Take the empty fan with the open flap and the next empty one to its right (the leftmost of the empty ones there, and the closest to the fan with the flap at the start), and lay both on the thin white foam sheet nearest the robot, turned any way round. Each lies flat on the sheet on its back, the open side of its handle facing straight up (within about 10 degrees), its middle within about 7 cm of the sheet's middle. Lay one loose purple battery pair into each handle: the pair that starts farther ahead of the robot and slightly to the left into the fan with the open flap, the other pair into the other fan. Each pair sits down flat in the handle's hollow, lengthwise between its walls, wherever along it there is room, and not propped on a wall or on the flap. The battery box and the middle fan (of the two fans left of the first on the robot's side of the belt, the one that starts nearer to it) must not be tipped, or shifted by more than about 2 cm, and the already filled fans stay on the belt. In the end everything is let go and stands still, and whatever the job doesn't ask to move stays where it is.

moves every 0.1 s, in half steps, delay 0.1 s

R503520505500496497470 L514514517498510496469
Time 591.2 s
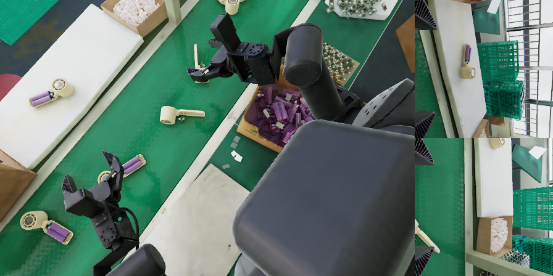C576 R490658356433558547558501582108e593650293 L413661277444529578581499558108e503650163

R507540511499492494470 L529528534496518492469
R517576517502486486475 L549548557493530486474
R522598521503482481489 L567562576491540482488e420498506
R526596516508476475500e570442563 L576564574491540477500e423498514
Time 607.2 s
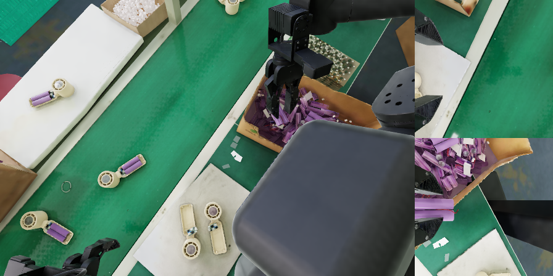C576 R550658305516583447408494462035e619587334 L437671208513599498516500599075e452587132

R402506421499486520490
R395518420500488518490
R392526418500492516490
R396528416500494516490
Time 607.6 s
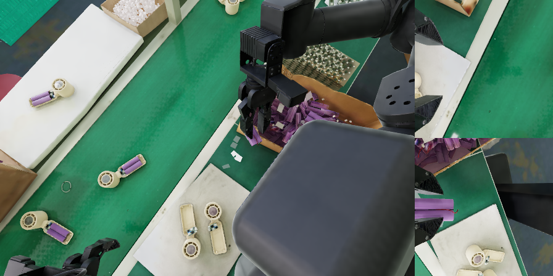C576 R529660290510585449413483455035e607603336 L437671208513599498516500599075e452587132

R401534415499498510490e409570497
R404538415501502506490e406560492
R409546419503508500490
R411550416501512496490
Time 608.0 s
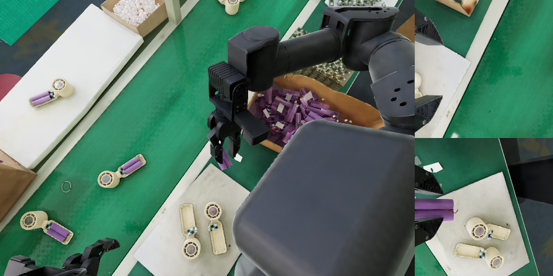C576 R507670272504587451412479457035e586620333 L437671208513599498516500599075e452587132

R418556414502518488490
R420562415500522484490
R424566413501526480490e400538451
R425572415502528478490e398530444
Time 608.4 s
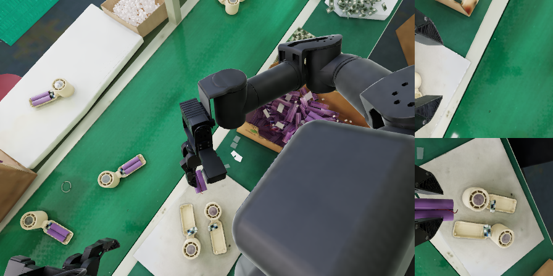C576 R491681257505587451405488470035e569630325 L437671208513599498516500599075e452587132

R441556433504522483490
R457542449502516486490
R476522475499508494490
R494506492
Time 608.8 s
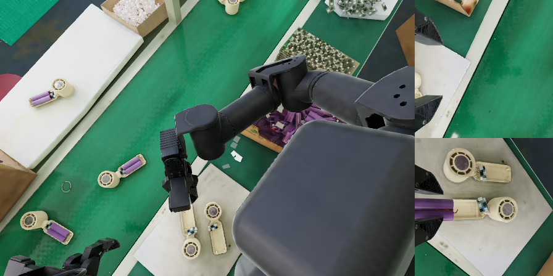C576 R480692245507587451401499484035e554635316 L437671208513599498516500599075e452587132

hold
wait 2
R502508491501500496490
R505514478502500494490
R510526456505498488490
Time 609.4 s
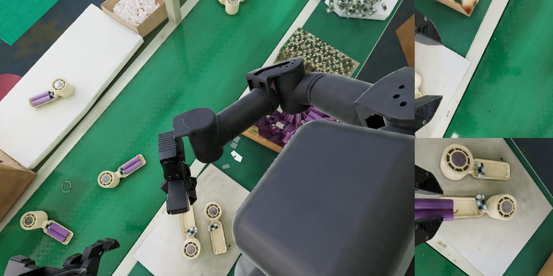C576 R480693244508587452401501485035e553636314 L437671208513599498516500599075e452587132

R513534443503498484490
R511536449502498488490e465500473
R509534464502498491490e474496484
R503524484
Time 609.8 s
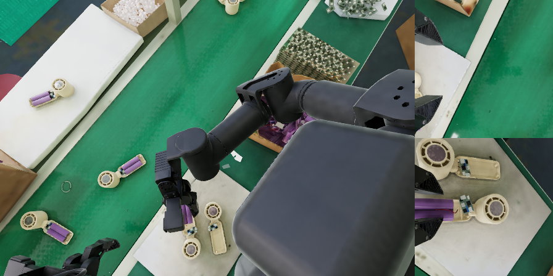C576 R482700234516587453402510484035e547637309 L437671208513599498516500599075e452587132

R501516490
R501508496
R501502496
hold
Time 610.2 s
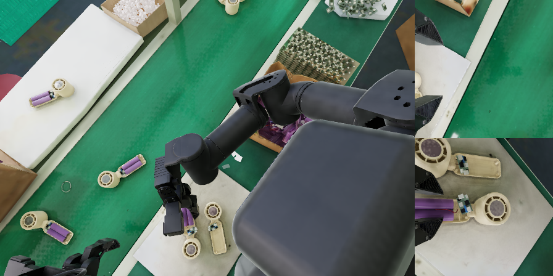C576 R483703233517587454402511484035e546637307 L437671208513599498516500599075e452587132

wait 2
R500502497
R499504494
R499506494
R500510497
R500512500
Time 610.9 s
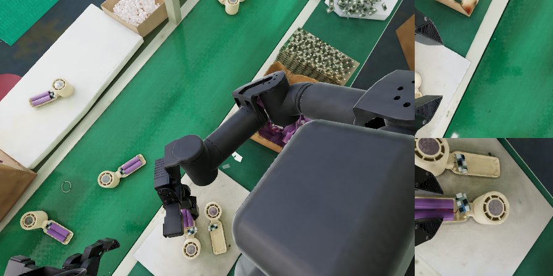C576 R482704232517587454402511484035e545638307 L437671208513599498516500599075e452587132

R501510498
R501506498499500502514
R501502498499500502513
R500502503500502500510
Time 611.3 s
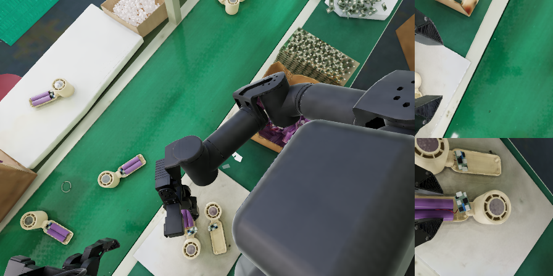C576 R482705232517587454402510483040e546638306 L437671208513599498516500599075e452587132

hold
hold
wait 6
R500482500
R502466501
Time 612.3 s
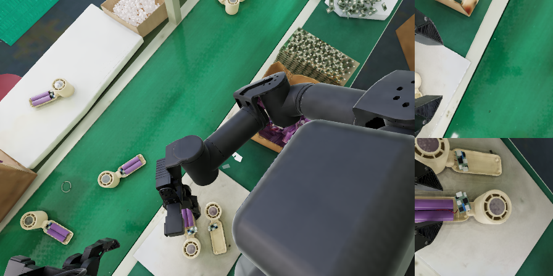C576 R483705232517587454402510484046e546638307 L437671208513599498516500599075e452587132

R498430514500498500511
R497402529500500500511
R517402548489514507508
R545418558478526511500e612488578
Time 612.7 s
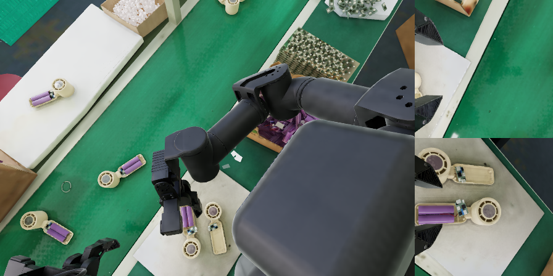C576 R483690235516586452402510486056e549635312 L437671208513599498516500599075e452587132

R579442571470540511500e681494573
R592448574466546516500
R608456574470538514500
R609458572478530511500
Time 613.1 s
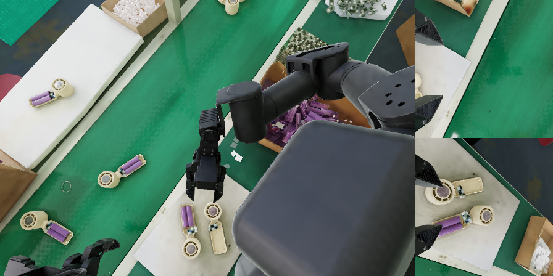C576 R498677249491574433401499512057e583631324 L437671208513599498516500599075e452587132

R606460573492514509500
R608462574504502508500
R606460573516488508500
R610462574529478506500
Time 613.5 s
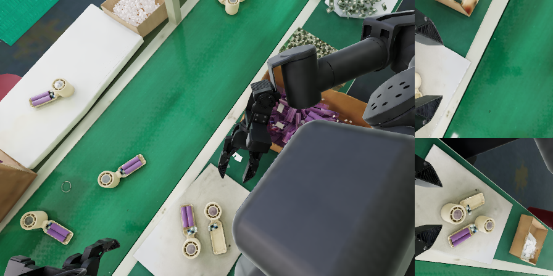C576 R522666266480571432402490518057e616602329 L437671208513599498516500599075e452587132

R607464571531470503500
R610470571533464501500
R607478571530460499500
R609486572528458492500
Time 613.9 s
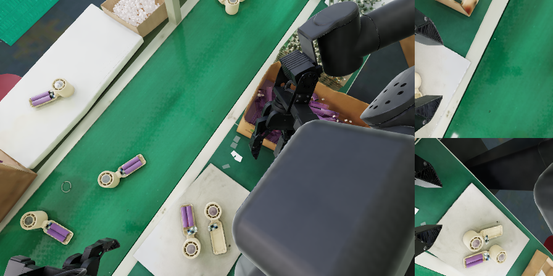C576 R541660277492582444401486494057e623572331 L437671208513599498516500599075e452587132

R608500574523456485500
R607508571520452483500
R604518569516448477500e485498511
R606522567515446473500e482520522
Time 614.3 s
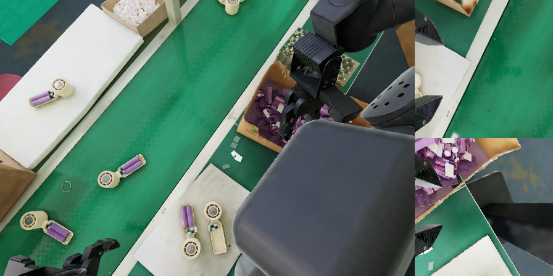C576 R564660292519590460409500458057e623560328 L437671208513599498516500599075e452587132

R605526561513444472500
R602528559513444472500
R582542545509454476500
R566554534505466481500
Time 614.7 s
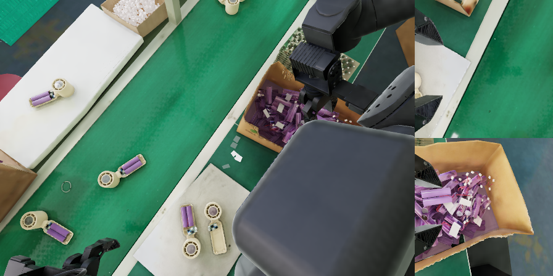C576 R588667308551585488440526425057e621569332 L437671208513599498516500599075e452587132

R537554512501482490500
R514548499498494496500
R504526495
R501510496
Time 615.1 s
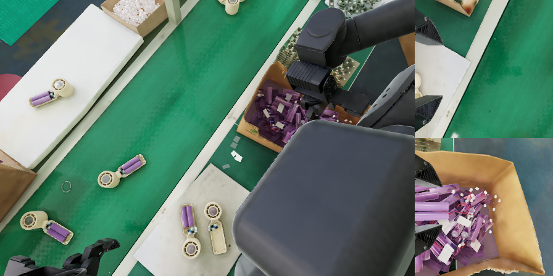C576 R593675310556583493447529420057e622581332 L437671208513599498516500599075e452587132

hold
hold
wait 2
R504512501499500502500
R506526505497498503500
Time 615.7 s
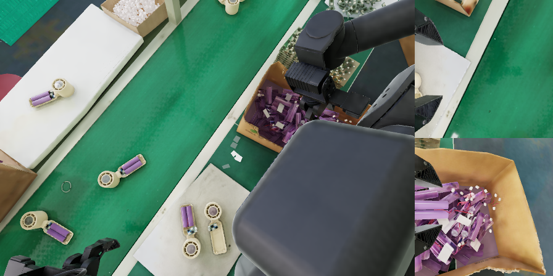C576 R593676310556583493447529420057e623583331 L437671208513599498516500599075e452587132

R508542509495498503500
R509554510493500505500
R509548508
R506536505
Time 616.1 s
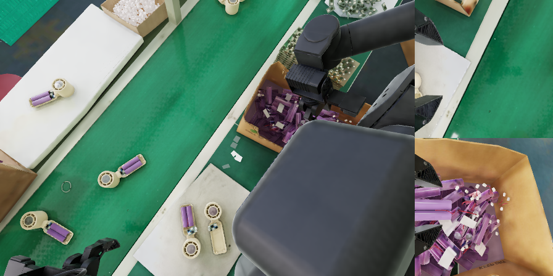C576 R595685312553584491448525418057e623588330 L437671208513599498516500599075e452587132

R503526503
R503518503
R502508501498500499467
R500502500498500499467
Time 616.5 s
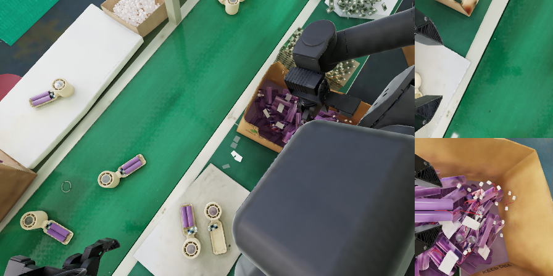C576 R596690313554584490448524418049e624593329 L437671208513599498516500599075e452587132

R498502499500500500475
R500500500502500501490
R500500500502500501490
R500500500500500500490
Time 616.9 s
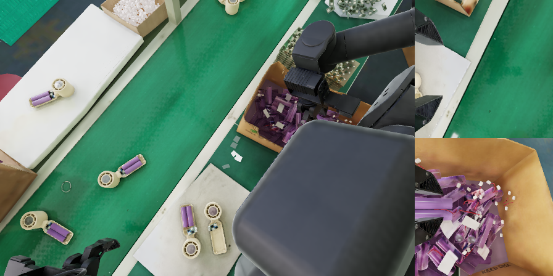C576 R596690313554584490448524418035e624593329 L437671208513599498516500599075e452587132

hold
hold
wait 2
R497480500
R497460500
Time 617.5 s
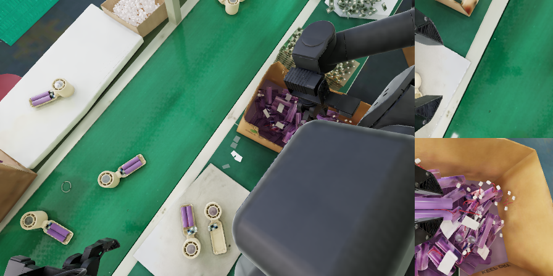C576 R596689312554584490447524418035e623591330 L437671208513599498516500599075e452587132

R488432498496506505490
R479412491492512509490
R465410489486520514490
R454418480480528517490
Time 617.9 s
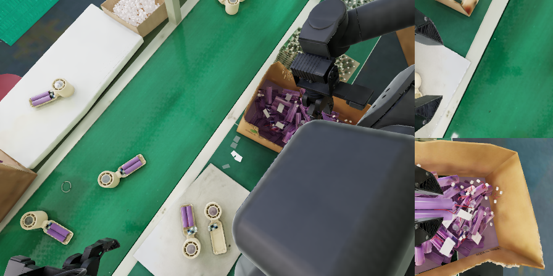C576 R592675309548586480440515421035e622575332 L437671208513599498516500599075e452587132

R442426475476536522490
R435430469473540527490
R430442465474540522490
R431450461475536518490
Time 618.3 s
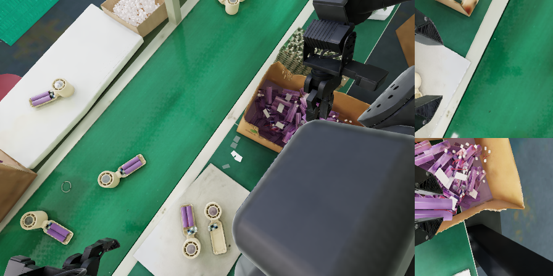C576 R578660301523585452421488440035e621559330 L437671208513599498516500599075e452587132

R429466448476532514490
R428478446477526509490
R426496433477520502490
R422508425480516499490
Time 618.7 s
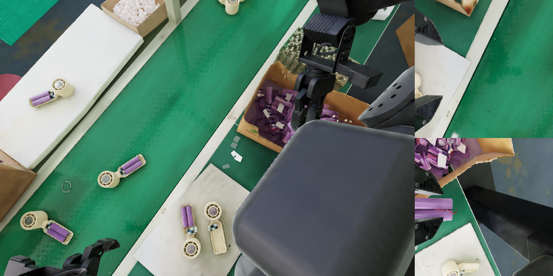C576 R562654291504576436411473463035e622562329 L437671208513599498516500599075e452587132

R421520416481508495490
R420528415482504490490
R413532407485504490490
R412534406489504491490
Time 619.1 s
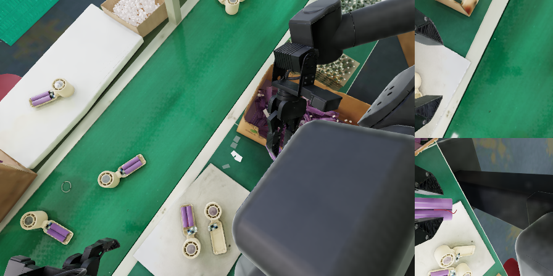C576 R547660276504569428407476472035e621589331 L437671208513599498516500599075e452587132

R413534404494504492490e450678451
R419536407498504493490e432644454
R423536405504504493490
R427540406510504491490
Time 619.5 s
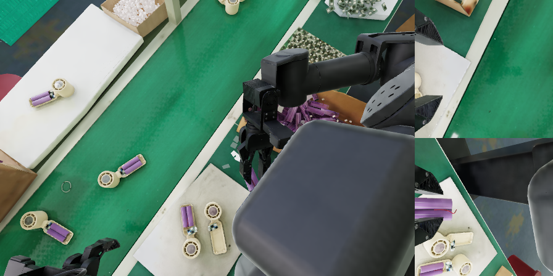C576 R530670258506568427404484476035e611623322 L437671208513599498516500599075e452587132

R431540401516504493490
R435542399521504494490e393566466
R439544398524504494490e380554466
R440548403528502495490
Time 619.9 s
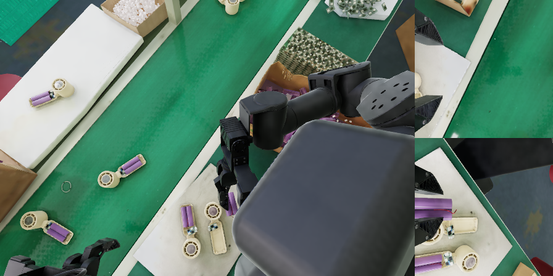C576 R515680240507578438402493481035e592640313 L437671208513599498516500599075e452587132

R457536420522500495490
R472526437515500494490
R487514469508500496490e447498498
R499502486e473490514
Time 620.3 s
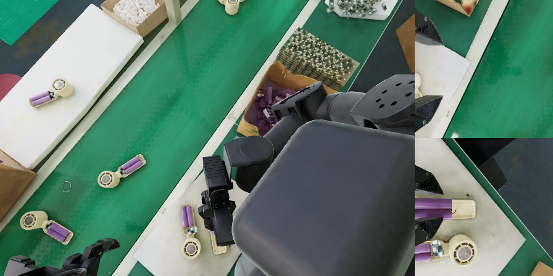C576 R506688226508586450401499483035e574647304 L437671208513599498516500599075e452587132

hold
hold
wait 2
R505508481499498502490
R510516459500498503490
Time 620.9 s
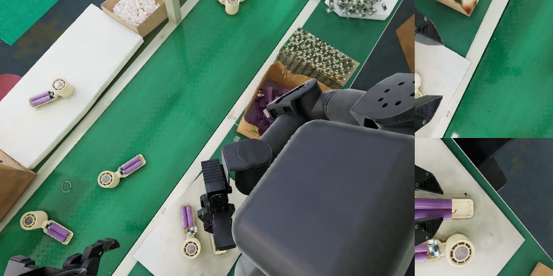C576 R506688225508587451402499482035e571646305 L437671208513599498516500599075e452587132

R515530435502498504490
R518540422501498506490e482510472
R518550444e490504487
R512556476
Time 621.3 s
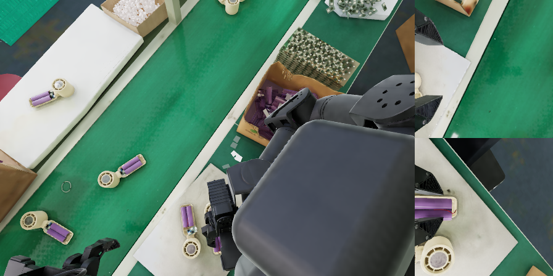C576 R508695214505587451402496482035e570648301 L437671208513599498516500599075e452587132

R501546496
R503530500
R502514501
R502506501
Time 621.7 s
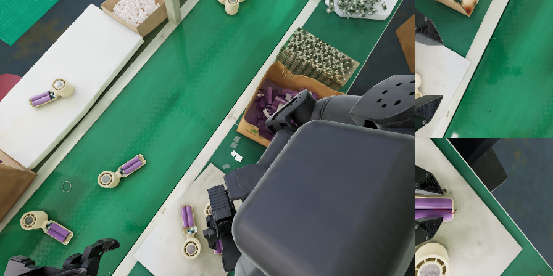C576 R509702212506587452402496481035e570649300 L437671208513599498516500599075e452587132

hold
hold
R499504502
R497508503501502498490
R497510503
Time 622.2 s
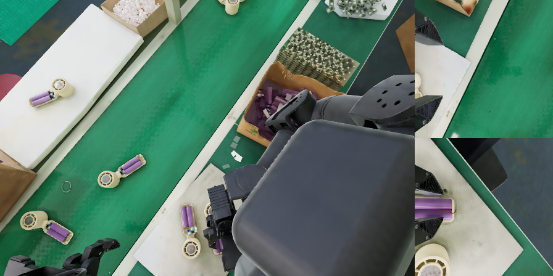C576 R509703212506587452402496481035e570649300 L437671208513599498516500599075e452587132

R497510500
R497508497
R497508497
R497506497500500500514
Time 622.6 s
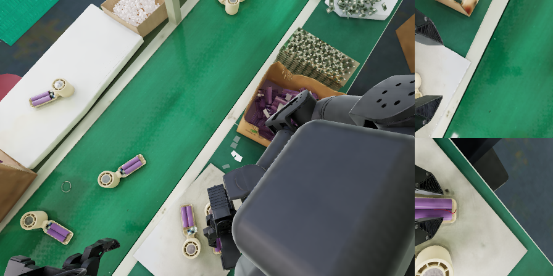C576 R509704213506588452402497482035e570649300 L437671208513599498516500599075e452587132

R498504499500500500513
R498502499500500500510
hold
hold
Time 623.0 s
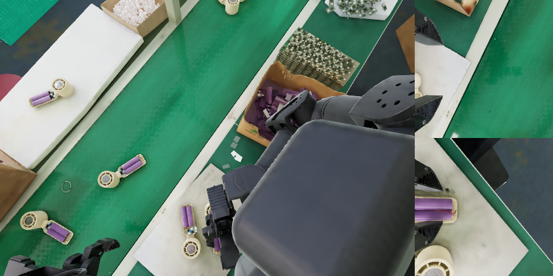C576 R509705213506588452402497482046e570649300 L437671208513599498516500599075e452587132

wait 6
R497504503498500496500
R496506505496502492500
R488504505
R487502503
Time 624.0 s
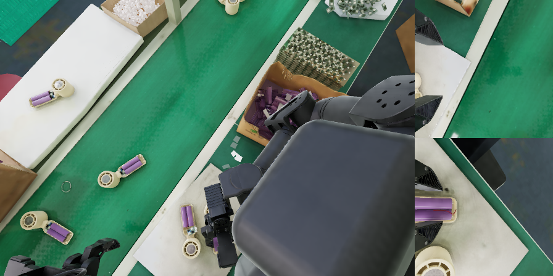C576 R508706213508587451402500482046e569649299 L437671208513599498516500599075e452587132

R489500501
R487500503
R490498502
R495498503
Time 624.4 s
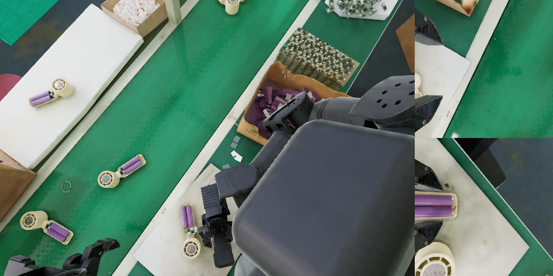C576 R507706212509586450402500483047e568649299 L437671208513599498516500599075e452587132

R502496504
R508496506
R512496507
R513496506
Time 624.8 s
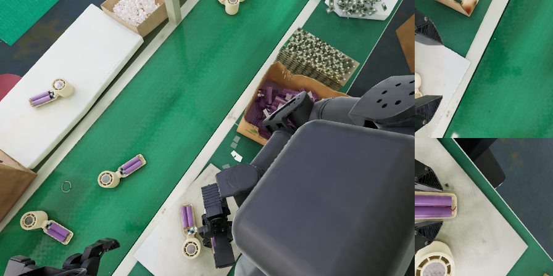C576 R507705213508586450402499483047e568649299 L437671208513599498516500599075e452587132

R509498502
R506500502
R503502503
R503502503
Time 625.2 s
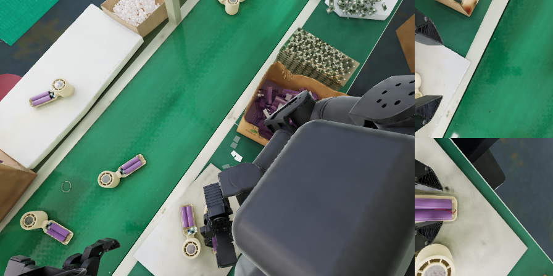C576 R508705213508586450402500483047e569649299 L437671208513599498516500599075e452587132

R503500503
R503500503
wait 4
R492478519500500500533
R482458537500500500533
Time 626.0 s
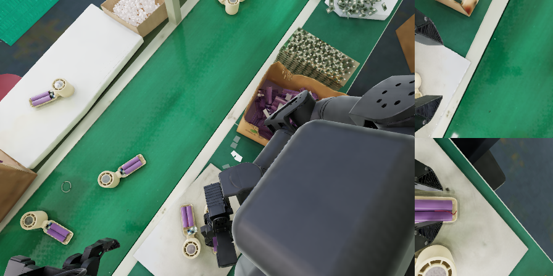C576 R509704213509586451402500482051e569648300 L437671208513599498516500599075e452587132

R461428566500500503524
R451406584500500503509
R443398593
R444398592e457444574
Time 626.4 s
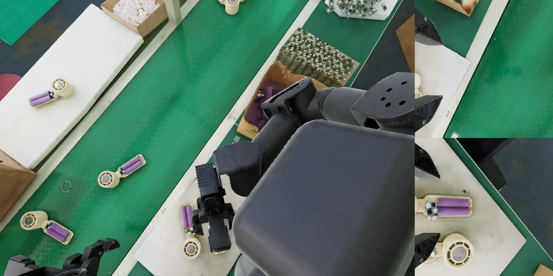C576 R502687228511586450402501481079e565643309 L437671208513599498516500599075e452587132

R453416575e458442569
R456436565503502505500
R477466533
R490488512e493486512
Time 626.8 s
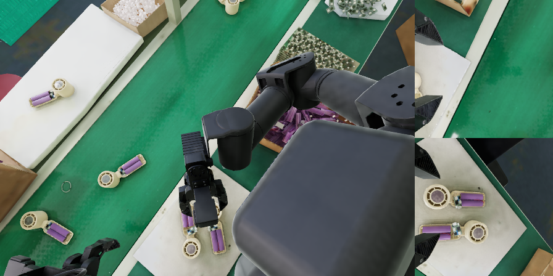C576 R496675239510586450402501482080e560636318 L437671208513599498516500599075e452587132

Re495492509
hold
hold
hold
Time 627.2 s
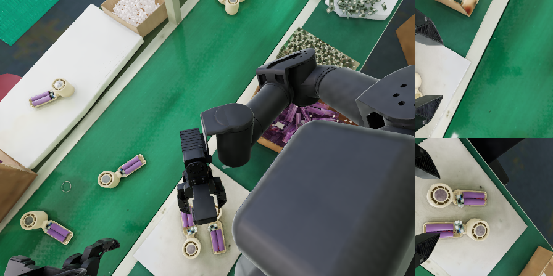C576 R496674240509586450402500482080e560634320 L437671208513599498516500599075e452587132

hold
hold
hold
hold
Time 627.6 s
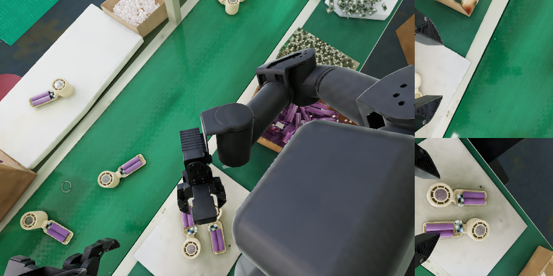C576 R496674240509586450402500482080e560634320 L437671208513599498516500599075e452587132

hold
hold
hold
hold
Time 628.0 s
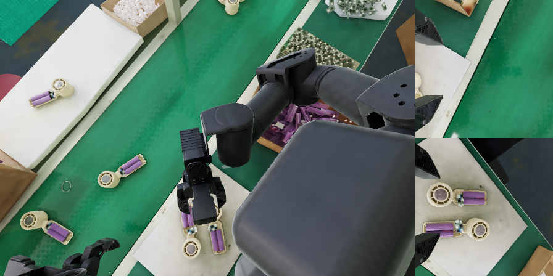C576 R496674240509586450402500482080e560634320 L437671208513599498516500599075e452587132

hold
hold
hold
hold
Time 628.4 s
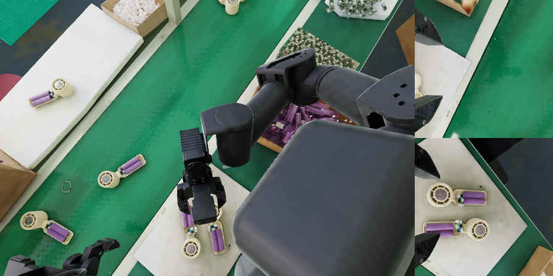C576 R496674240509586450402500482080e560634320 L437671208513599498516500599075e452587132

done
